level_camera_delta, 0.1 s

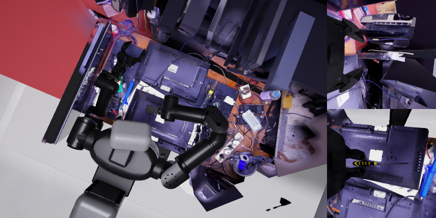R 25 1342 22, 0 100 -1, 20 1 98, 20. L -155 1252 463, 50 30 82, 86 -1 -52, 92. Camera 1462, 0 100 4, 100 0 0

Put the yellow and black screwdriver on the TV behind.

R500481503501500500480
